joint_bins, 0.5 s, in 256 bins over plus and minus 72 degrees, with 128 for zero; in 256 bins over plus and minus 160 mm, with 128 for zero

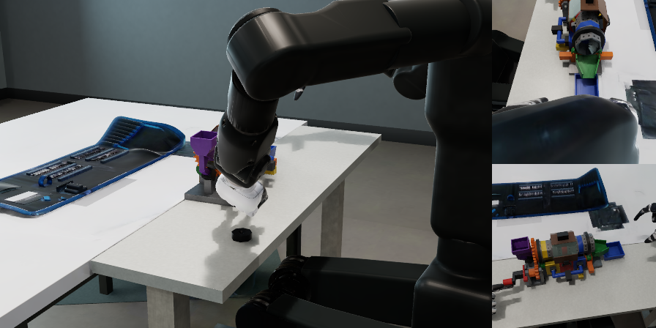R joints -46 -29 11 3 -38 27 71, 508 -176 152, -12 63 -77, 98 17 0, 77, tips -34 72 169, -36 163 177, -33 94 115, -52 95 113, -70 99 108. L joints -60 74 -108 -13 -120 -1 -5, 362 215 105, 29 -94 15, 43 -1 -90, 81, tips 2 75 166, 4 170 177, 14 99 111, 32 102 111, 50 107 111. Camera -226 1169 466, 50 -81 -30, -85 -53 0

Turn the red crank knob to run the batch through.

128 128 128 128 128 128 128 242 128 128 128 128 128 128 128 128 128 128 128 128 128 128 128 119 129 130 134 122 140 126 255 128 128 128 128 128 128 128 128 128 128 128 128 128 128 128
